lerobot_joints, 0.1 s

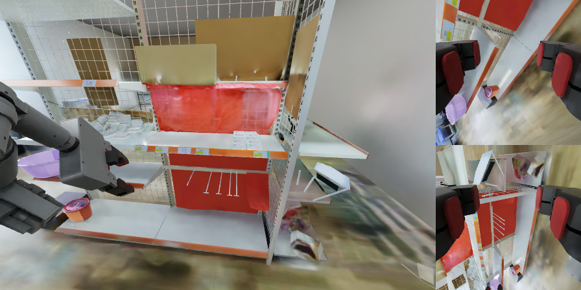R joints 149 36 123 107 140 -112 -53, 255 -511 130, 77 -1 -64, -64 4 -77, 106. L joints -166 -77 135 -123 -46 139 -4, 621 385 24, 62 10 -78, -70 -36 -61, 106. Torso joints 340. Base. Head 0 24. Camera 125 -3 388, 91 1 -41, 1 -100 0
{"right_j1.pos": 149.2, "right_j2.pos": 35.8, "right_j3.pos": 122.8, "right_j4.pos": 107.1, "right_j5.pos": 140.0, "right_j6.pos": -111.5, "right_j7.pos": -52.9, "right_grip.pos": 100, "left_j1.pos": -165.8, "left_j2.pos": -77.1, "left_j3.pos": 134.6, "left_j4.pos": -123.5, "left_j5.pos": -45.6, "left_j6.pos": 138.7, "left_j7.pos": -3.7, "left_grip.pos": 100, "t1.pos": 340.2, "forward.pos": 0.0, "left.pos": 0.0, "turn_left.pos": 0.0, "pan.pos": 0.0, "tilt.pos": 24.5}

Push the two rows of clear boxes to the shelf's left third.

{"right_j1.pos": 147.5, "right_j2.pos": 36.9, "right_j3.pos": 123.3, "right_j4.pos": 105.4, "right_j5.pos": 139.6, "right_j6.pos": -111.3, "right_j7.pos": -53.9, "right_grip.pos": 100, "left_j1.pos": -165.6, "left_j2.pos": -82.2, "left_j3.pos": 138.3, "left_j4.pos": -123.5, "left_j5.pos": -32.6, "left_j6.pos": 140.5, "left_j7.pos": -4.0, "left_grip.pos": 100, "t1.pos": 329.5, "forward.pos": 0.0, "left.pos": 0.0, "turn_left.pos": -0.1, "pan.pos": 0.0, "tilt.pos": 24.5}
